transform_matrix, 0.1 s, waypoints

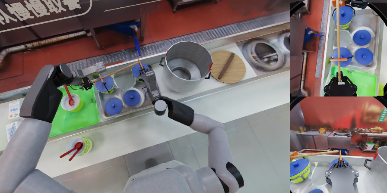R 587 -112 159, 99 5 -10, 5 -100 0, 6. L 599 191 144, 29 -16 -94, -96 -10 -28, 10. Camera 187 4 845, 32 -11 -94, -31 -95 0
right matrix: 0.100 0.050 0.994 0.587 0.007 -0.999 0.050 -0.112 0.995 0.002 -0.100 0.159; gripper: 0.006
left matrix: 0.055 -0.955 0.290 0.599 -0.982 -0.105 -0.159 0.191 0.182 -0.276 -0.944 0.144; gripper: 0.010

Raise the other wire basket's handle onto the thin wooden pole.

right matrix: 0.090 0.050 0.995 0.589 0.005 -0.999 0.050 -0.120 0.996 0.000 -0.090 0.164; gripper: 0.000
left matrix: 0.049 -0.957 0.286 0.599 -0.984 -0.096 -0.150 0.192 0.171 -0.274 -0.946 0.145; gripper: 0.000
